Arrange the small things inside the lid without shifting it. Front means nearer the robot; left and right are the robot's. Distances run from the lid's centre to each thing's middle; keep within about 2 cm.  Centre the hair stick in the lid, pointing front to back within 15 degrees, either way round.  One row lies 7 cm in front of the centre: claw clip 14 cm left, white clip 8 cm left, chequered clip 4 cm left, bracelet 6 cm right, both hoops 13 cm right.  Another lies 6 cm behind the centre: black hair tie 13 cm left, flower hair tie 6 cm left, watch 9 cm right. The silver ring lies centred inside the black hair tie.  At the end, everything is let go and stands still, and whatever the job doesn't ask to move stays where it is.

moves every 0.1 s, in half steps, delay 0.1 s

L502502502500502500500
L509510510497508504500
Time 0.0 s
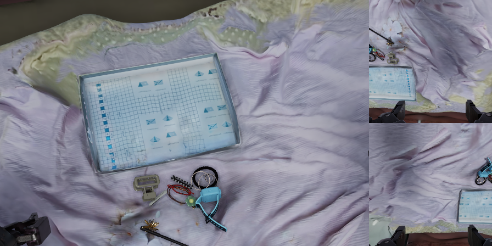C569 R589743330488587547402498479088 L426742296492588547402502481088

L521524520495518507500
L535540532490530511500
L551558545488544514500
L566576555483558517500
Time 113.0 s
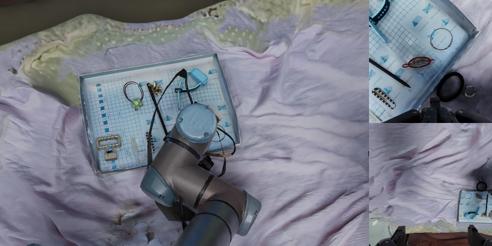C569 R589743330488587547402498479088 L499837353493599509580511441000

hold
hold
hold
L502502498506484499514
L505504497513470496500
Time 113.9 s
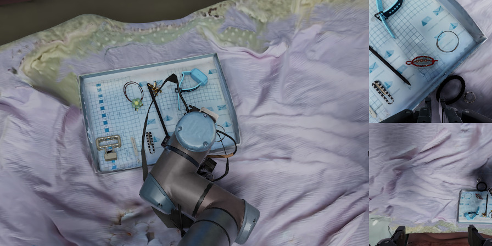C569 R589743330488587547402498479088 L499838353494599513587512453014

L507512493524438488506
L507512493524438488507
L505512493524438488511
L505512493524438490511
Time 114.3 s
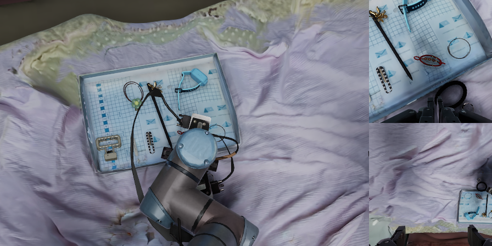C569 R589743330488587547402498479088 L500839352494597523598511481010

L505512493524438490509
L505512493524438490508
L503522496520450491505
L502532498515462492505
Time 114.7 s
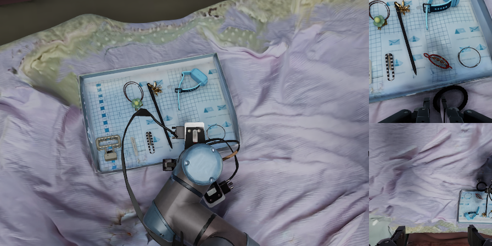C569 R589743330488587547402498479088 L500841351491595530599507508020

L500536500509476495500
L500534502505486497500
L500530502502492498500
L500522502
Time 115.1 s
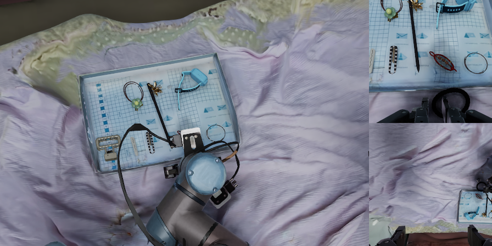C569 R589743330488587547402498479088 L501844352490593534598503520023

L498518502
L498512500
L498508500
L498506500500500502477
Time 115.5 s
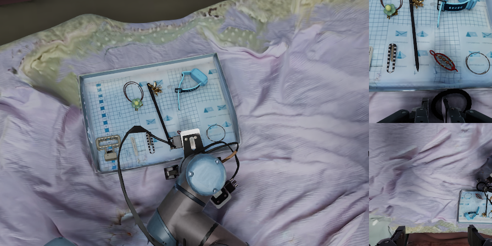C569 R589743330488587547402498479088 L501846352490593534598503522023

L498506500500500502477
L498504500500500502477
hold
L500502498500500500491
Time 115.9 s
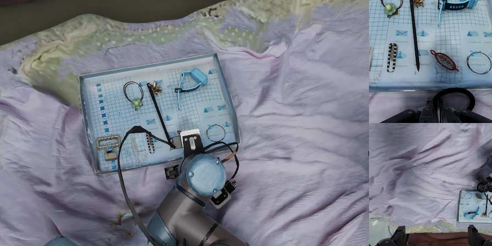C569 R589743330488587547402498479088 L500846352489593534598503522009

L500502498500500500492
L500502498500500500492
L500502498500500500492
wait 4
L501494496
L503488494
L502470490
L500452488
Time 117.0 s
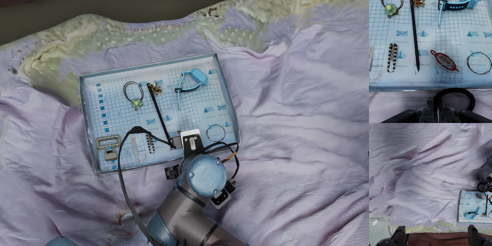C569 R589743330488587547402498479088 L500846352489593535598503522008

L481434507489514502492
L459426526481526505492
L461438528483526505492
L470454525488520502492
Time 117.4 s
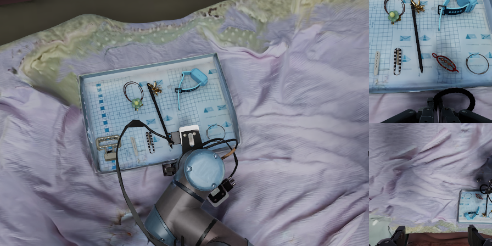C569 R589743330488587547402498479088 L498840352489594531598506517008

L483470516492512501492
L492482509496506499492
L497488506
L499492504
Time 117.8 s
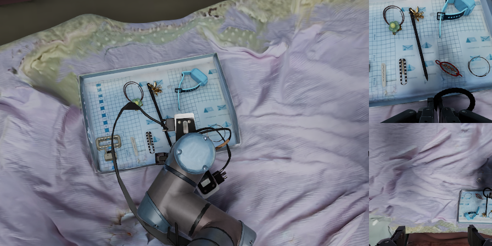C569 R589743330488587547402498479088 L495836354490596528599507511008

L500494502
L502496502
hold
hold
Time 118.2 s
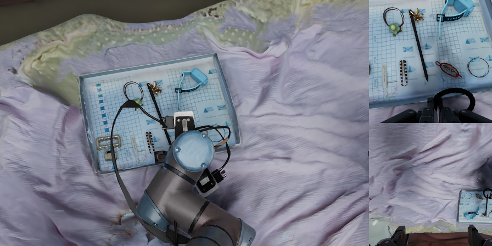C569 R589743330488587547402498479088 L495835355490596527599507510008

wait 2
L497502504500502502492
L491502521497506504492
L479500543492512509492
L460502572486520512492
L441502598479528515492
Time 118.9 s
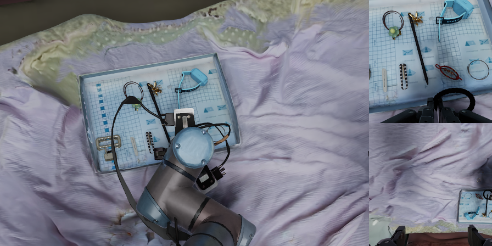C569 R589743330488587547402498479088 L495835357490596527599508508008

L420500621473534518492
L397500635469540519492
L375500644465544519492
L355500645463548516492
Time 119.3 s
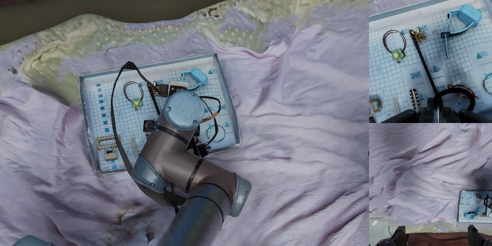C569 R589743330488587547402498479088 L488835369487597520599515496008

L338498636462550512492
L328498624460550508492
L324500607461548504492
L330500588464544500492
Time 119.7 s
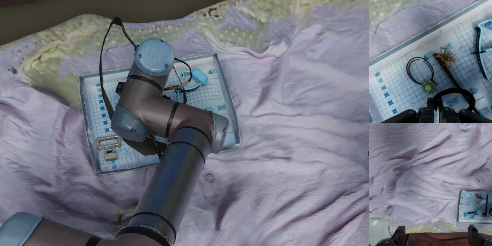C569 R589743330488587547402498479088 L468834388483598507594518471008

L343500570468538499492
L368502549474532498492
L400502532480524497492
L434504518486516498492
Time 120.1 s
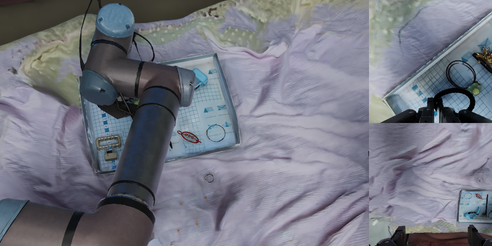C569 R589743330488587547402498479088 L449833397483598496588513454008

L462504510492508499492
L479506505496504499492
L490506500
L494506499
